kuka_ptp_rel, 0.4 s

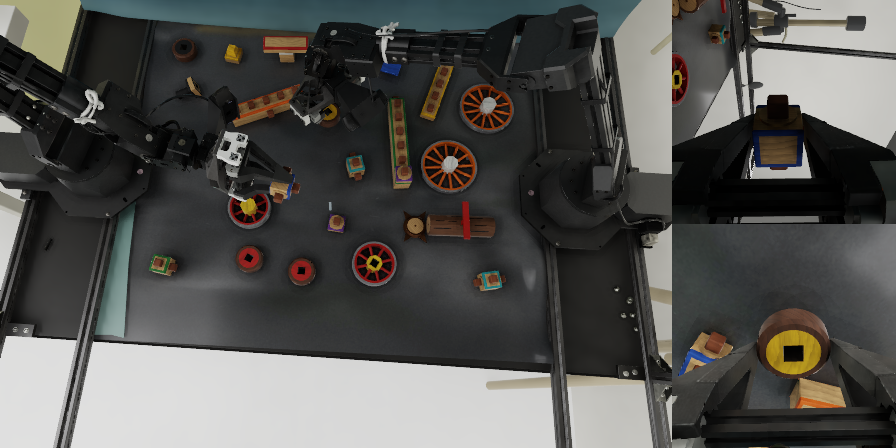R joints -16 37 -18 0 71 -152, 145 26 48, 0 -1 -100, -71 70 -1, 51. L joints -11 -10 62 0 -47 -93, -73 75 199, -18 -98 -10, 4 -11 99, 30. Camera -307 -14 811, 27 1 -96, 7 -100 1

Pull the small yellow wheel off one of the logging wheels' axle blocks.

R: PTP_REL {A1 0.04, A2 0.38, A3 1.27, A4 -0.22, A5 -2.19, A6 0.14}
R: GRIP(9.1)
L: PTP_REL {A1 -0.27, A2 -0.08, A3 0.17, A4 -0.52, A5 0.09, A6 0.27}
L: GRIP(0.0)
